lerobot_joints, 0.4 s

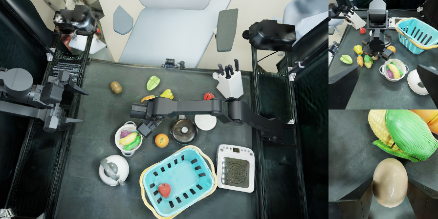R joints 3 141 121 -62 6 37, 38 46 17, 12 13 -98, 77 -63 1, 38. L joints -8 38 65 -63 0 0, -5 264 303, -2 -82 -58, -100 3 0, 86. Camera -202 -8 928, 31 1 -95, 5 -100 0
{"right_j1.pos": 2.6, "right_j2.pos": 141.2, "right_j3.pos": 121.2, "right_j4.pos": -62.4, "right_j5.pos": 6.3, "right_j6.pos": 36.7, "right_grip.pos": 44, "left_j1.pos": -7.8, "left_j2.pos": 37.6, "left_j3.pos": 64.8, "left_j4.pos": -62.6, "left_j5.pos": 0.1, "left_j6.pos": 0.0, "left_grip.pos": 100}

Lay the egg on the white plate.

{"right_j1.pos": 3.0, "right_j2.pos": 139.7, "right_j3.pos": 123.0, "right_j4.pos": -65.9, "right_j5.pos": 6.2, "right_j6.pos": 36.8, "right_grip.pos": 32, "left_j1.pos": -7.8, "left_j2.pos": 37.6, "left_j3.pos": 64.8, "left_j4.pos": -62.6, "left_j5.pos": 0.1, "left_j6.pos": 0.0, "left_grip.pos": 100}
